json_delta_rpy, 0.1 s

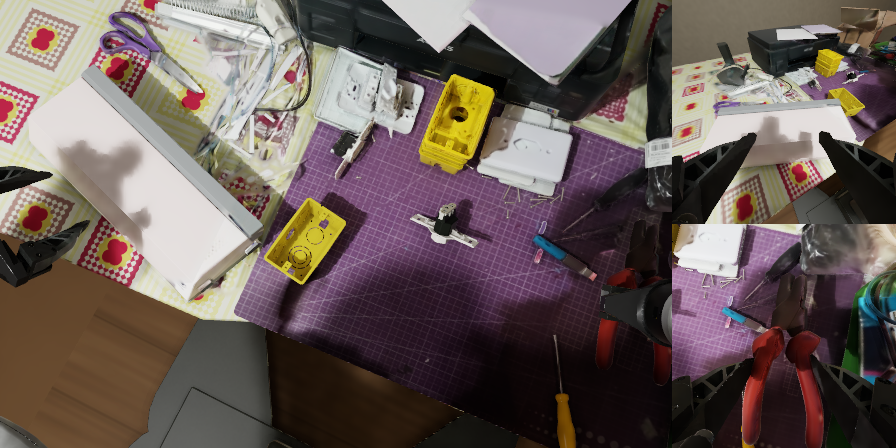R 463 -276 72, 25 9 -97, 30 -95 -1, 69. L 255 403 159, 74 -32 -59, -40 -92 0, 82. Camera 171 2 964, 24 11 -96, 43 -90 0

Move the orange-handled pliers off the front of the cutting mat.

{"right": {"position": {"x": 1.5, "y": -2.0, "z": -12.8}, "rotation": {"roll": 0.1, "pitch": 0.2, "yaw": -1.1}, "grip": 0.70}}
